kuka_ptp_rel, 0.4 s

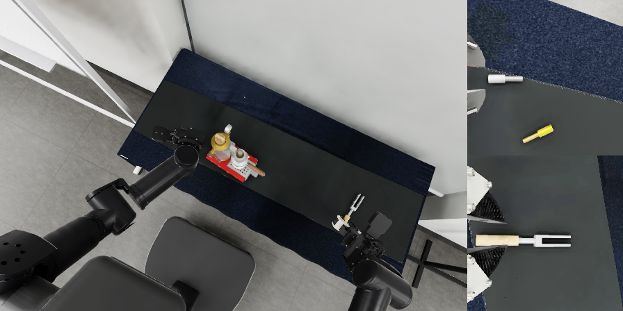R joints -10 -43 5 -82 -60 63 -16, 479 -463 56, 39 -5 -92, -17 -99 -2, 33. L joints -30 4 -29 -52 102 -37 77, 453 232 58, -3 20 -98, 97 26 2, 27. Camera 273 -83 1174, 22 12 -97, 45 -89 -1

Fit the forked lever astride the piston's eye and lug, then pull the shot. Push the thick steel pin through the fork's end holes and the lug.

R: PTP_REL {A1 0.46, A2 1.44, A3 -1.95, A4 -0.85, A5 2.39, A6 1.11, A7 0.38}
R: GRIP(32.9)
L: GRIP(26.2)
